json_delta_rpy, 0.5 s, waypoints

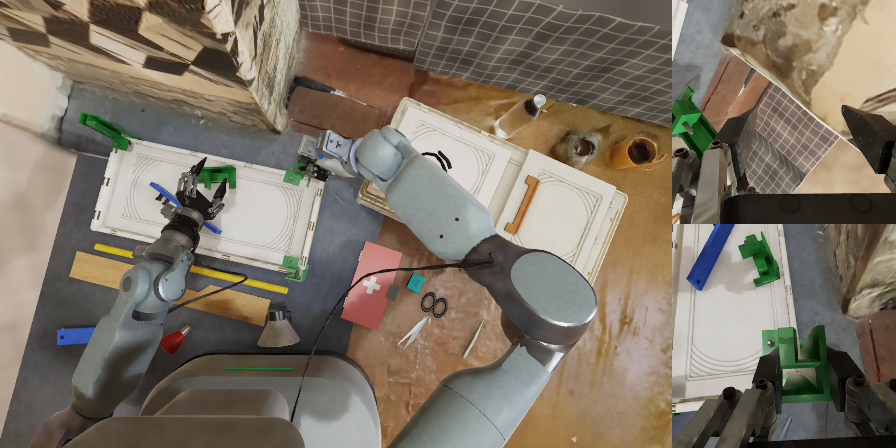R 533 -102 238, 16 58 -80, 96 -28 0, 29. L 498 90 305, 84 -20 -50, 53 42 74, 68. Camera 303 -199 1137, 9 2 -100, 0 -100 -2

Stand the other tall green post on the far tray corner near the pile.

{"right": {"position": {"x": 1.3, "y": -27.7, "z": -14.3}, "rotation": {"roll": -7.0, "pitch": 1.7, "yaw": 3.5}, "grip": 0.00}, "left": {"position": {"x": 0.0, "y": 0.0, "z": 0.1}, "rotation": {"roll": 0.0, "pitch": 0.1, "yaw": 0.0}}}
